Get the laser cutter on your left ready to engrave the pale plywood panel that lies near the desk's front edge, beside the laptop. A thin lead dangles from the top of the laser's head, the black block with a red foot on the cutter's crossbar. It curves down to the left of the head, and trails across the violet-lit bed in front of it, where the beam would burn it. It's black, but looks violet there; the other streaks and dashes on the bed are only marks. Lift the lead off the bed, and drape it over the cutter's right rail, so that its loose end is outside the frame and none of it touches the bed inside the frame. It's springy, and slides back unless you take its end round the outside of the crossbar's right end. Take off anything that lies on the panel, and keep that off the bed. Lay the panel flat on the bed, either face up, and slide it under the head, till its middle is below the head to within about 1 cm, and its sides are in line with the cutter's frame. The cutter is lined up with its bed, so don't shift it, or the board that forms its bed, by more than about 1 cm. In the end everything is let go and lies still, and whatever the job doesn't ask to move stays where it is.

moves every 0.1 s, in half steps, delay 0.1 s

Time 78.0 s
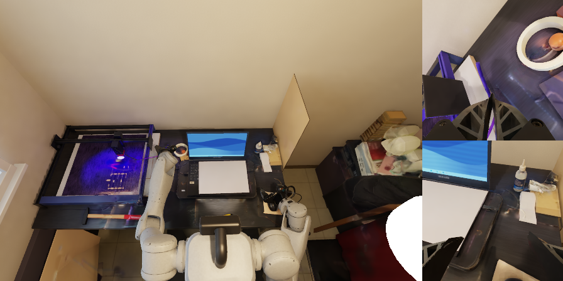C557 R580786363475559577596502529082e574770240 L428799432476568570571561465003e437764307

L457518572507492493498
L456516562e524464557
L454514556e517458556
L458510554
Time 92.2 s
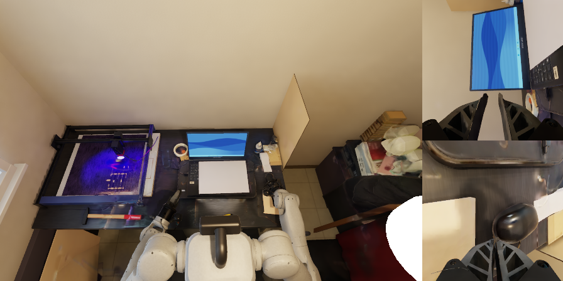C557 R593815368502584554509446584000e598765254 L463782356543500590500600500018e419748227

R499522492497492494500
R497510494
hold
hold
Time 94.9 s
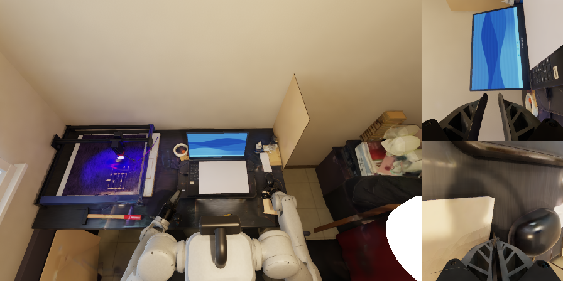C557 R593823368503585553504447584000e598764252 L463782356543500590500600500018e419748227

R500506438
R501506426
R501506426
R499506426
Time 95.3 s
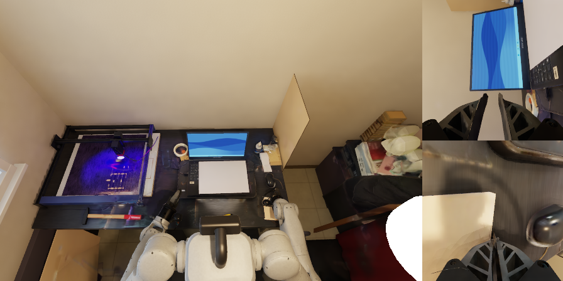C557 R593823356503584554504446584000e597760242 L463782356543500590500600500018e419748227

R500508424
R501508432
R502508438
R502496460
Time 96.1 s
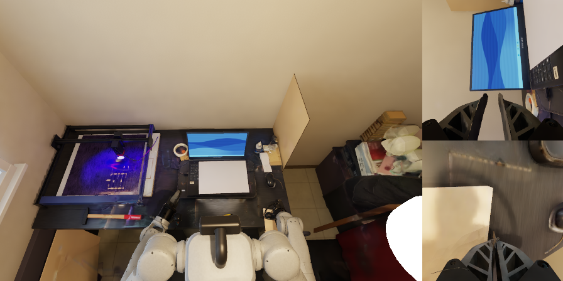C557 R593818341502585552504448585000e594752228 L463782356543500590500600500018e419748227

R500490502
hold
hold
R500496484508500499535
R497496470514500499535
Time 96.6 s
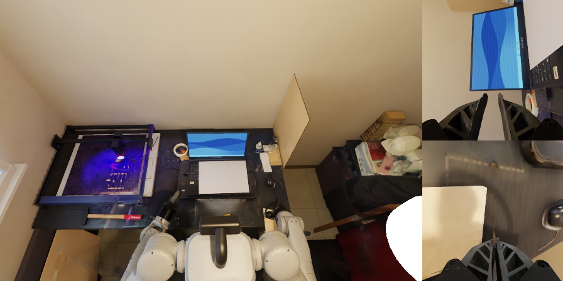C557 R593816341503583556504444583010e591749224 L463782356543500590500600500018e419748227

R493498431524500498525
R491492407534500497506
R492502381536502500500
R494504381544502498500
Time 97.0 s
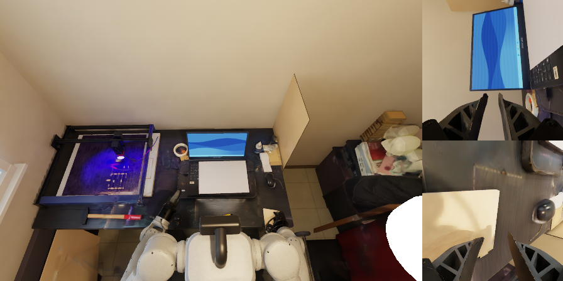C557 R591813327503565576502424565034e578736209 L463782356543500590500600500018e419748227

R496516381548502499500
R497518385552502499500e429492487
R497532405556500500500e451548509
R499546426558502500500
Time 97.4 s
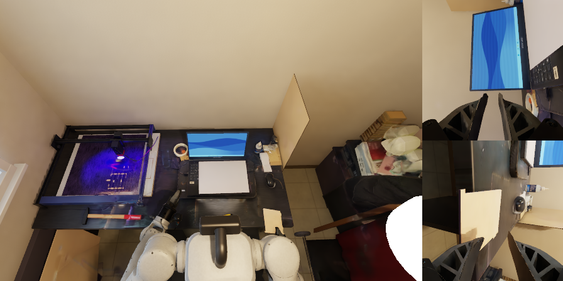C557 R591814308503532595500405532034e566732205 L463782356543500590500600500018e419748227

R499552466552502501500
R501554494542500500500
R501534528524500498500
R502522542510500499500
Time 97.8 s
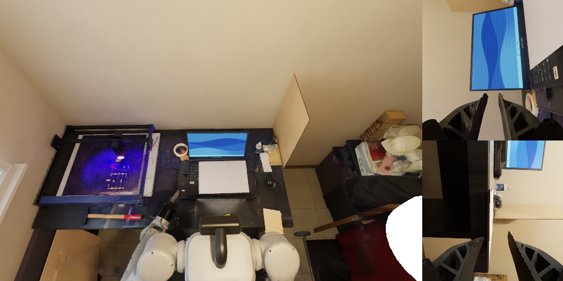C557 R591822305504502600500400502034e566749213 L463782356543500590500600500018e419748227

R501504546
R501502546
R500498536
R499494526
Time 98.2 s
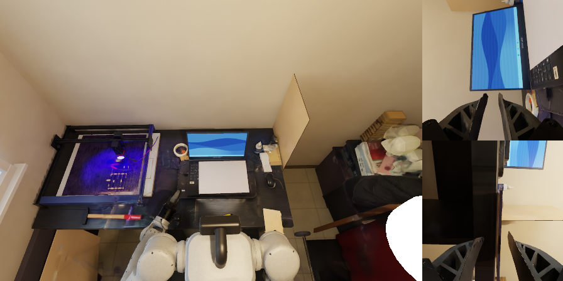C557 R591823314503500600500400500034e567754217 L463782356543500590500600500018e419748227

R501498512
R501498506
hold
hold
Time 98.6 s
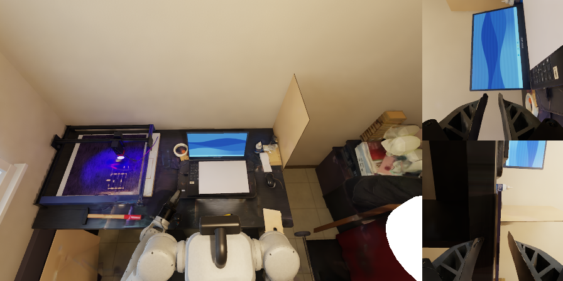C557 R591823315503499600499400499034e567755218 L463782356543500590500600500018e419748227

hold
R500500500500500500466 L500500498500500500517
R500500500500500500466 L500500498498500500517
R500500500500500500480 L500500500498500500510
hold
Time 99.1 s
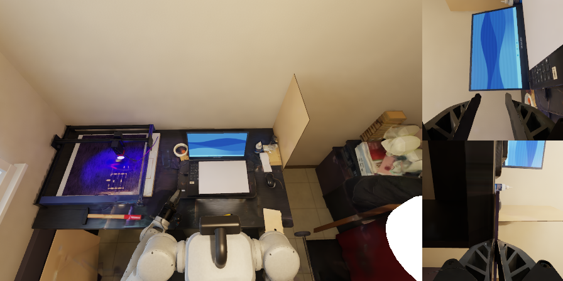C557 R591823315503499600500400499002e567755218 L463782356543501590500600500035e419748227

hold
hold
R498488504
R497474510
R478444520500498500499
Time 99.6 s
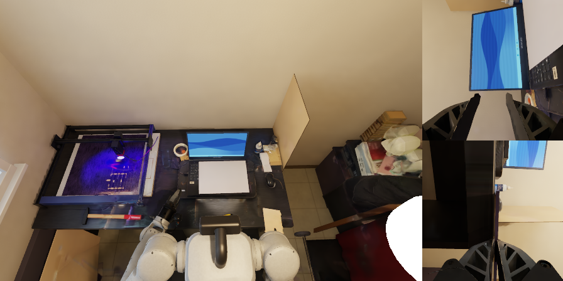C557 R591821316503500600499400500002e566753216 L463782356543501590500600500035e419748227

R459426528502494500499
R426414535504486500499
R402416538504480500499
R391414541504480502499
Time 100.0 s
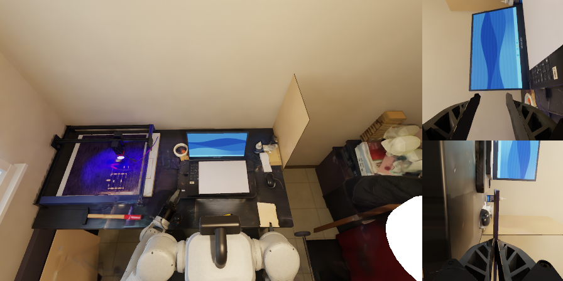C557 R577807323494501600499400501002e564746211 L463782356543501590500600500035e419748227

R389416541502480502499
R385426545504478502499e509480489
R383438549504476500499e520498500
R376454554504472500499
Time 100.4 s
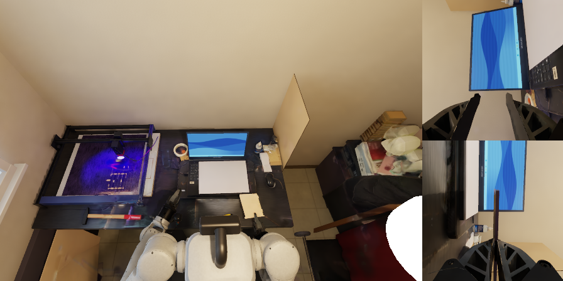C557 R553795332478502598499400501002e564743209 L463782356543501590500600500035e419748227

R376462558504470502499
R373466562504470502499
R373464562506470503499
R371464561506470505499
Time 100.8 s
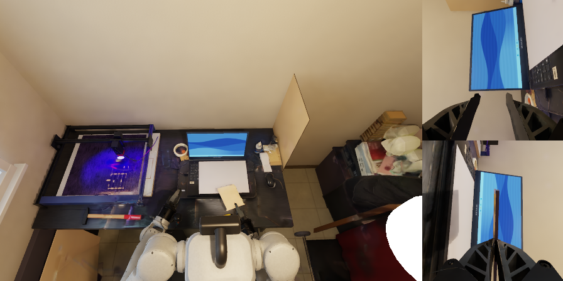C557 R527790344458502591499400501002e566752216 L463782356543501590500600500035e419748227

R373464562506470503499e511572567
R373466560504470502499e506574579
R372468557504470502499
R378468558504472502499 L502500502
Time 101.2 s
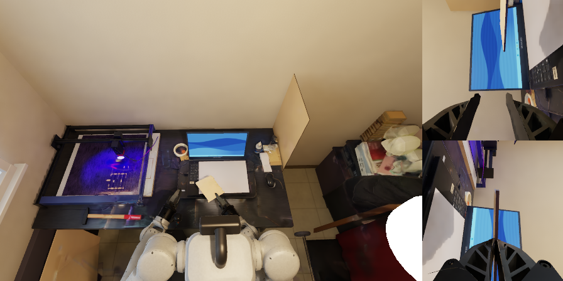C557 R501786356439501579499400501002e565765230 L463782356543501590500600500035e419748227

R384470557504472502499 L504500504
R415474542504480502499 L512498523
R445480529504486502499e492524556 L518500540
R473490511502492502499e501512530 L523496555
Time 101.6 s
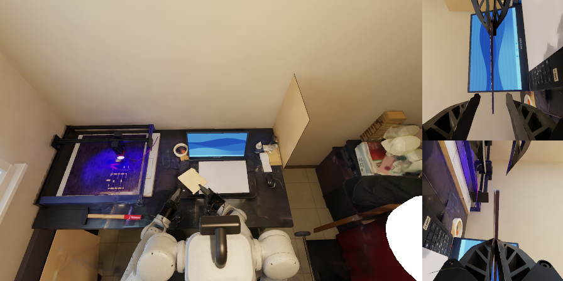C557 R483782364428500569499400500002e561774244 L465782360543501590499600499035e419751230

R490492503 L526496559
R498496500 L519494548
L513496533
R498496500 L504498517
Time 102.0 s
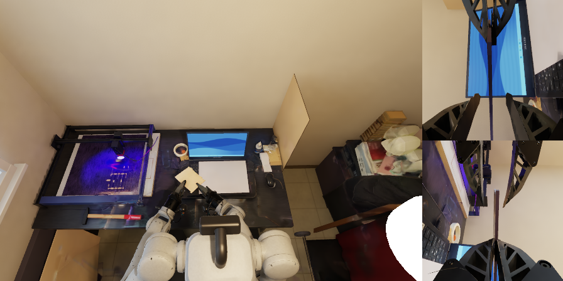C557 R482782365427500568499400499002e561775246 L469782369543501590499600499035e420757236

L501498506
hold
hold
hold
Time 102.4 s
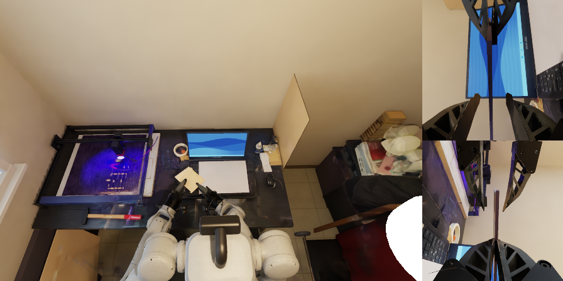C557 R482781365427499568500400499002e561775247 L469781370543501590500600500035e421758237

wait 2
L500502500500500500465
L500502500500500500465
L500500500500500500480
hold
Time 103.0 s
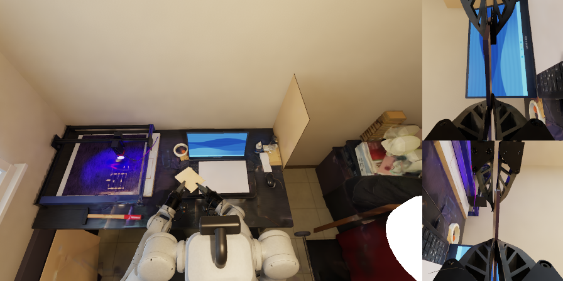C557 R482781365427499568500400499002e561775247 L469782370543501590500600499003e421758237

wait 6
R500500500500500500529
R500500500500500500529
R502500500500500500520
hold
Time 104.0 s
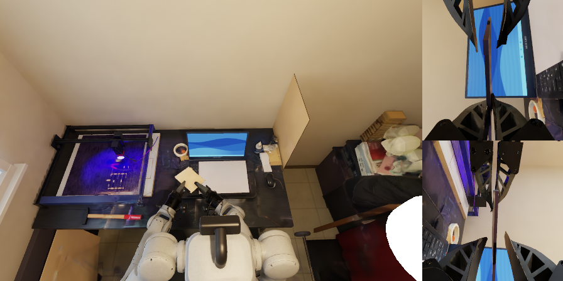C557 R482781365427499568500400499030e561775247 L469782370543501590500600499003e421758237

hold
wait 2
R507502495 L496500502
R511502489 L490500501500496500498
R527502475 L451498509492486503498
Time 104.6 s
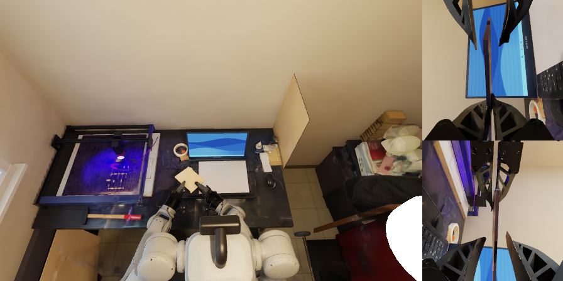C557 R483781364427499568500400499030e563774245 L469781370542501591500600500003e420757236

R540500462 L416498514483478504498
R547504454 L382492518481470508498
R549502453 L363494520477466512498
R536502465 L359490522477464512498
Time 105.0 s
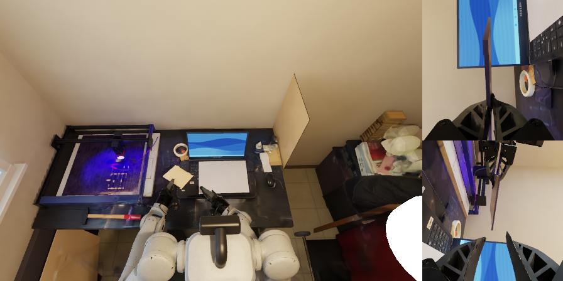C557 R492781356427499568500400498030e568771238 L446781374522516596497599484003e419755234

R524502476 L359488524477464510498
R511500489 L359486524477464510498
R504502496 L357482528477464512498
L360486528477468512498
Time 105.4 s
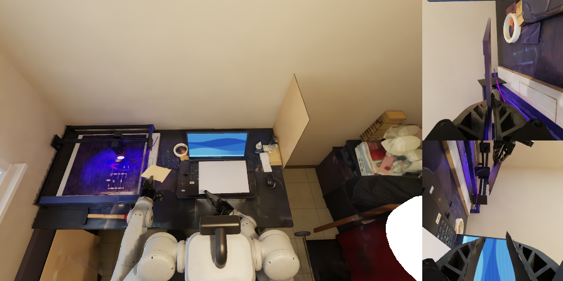C557 R495782353427499568500400499030e571768235 L416781378494535593497593464003e414753238

L358492528479470510498
L359510522477478508498
L361526518475484508498
L358536516475486508498
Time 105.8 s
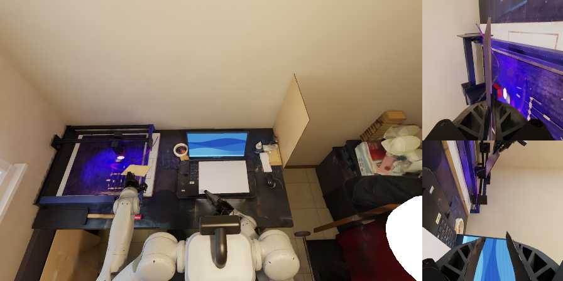C557 R495782353427499568500400499030e571768235 L388784382477551583499585447003e407751248

L360538516473488505498
L373544519478490504498
L387542527483492504498
L418550538490494503498
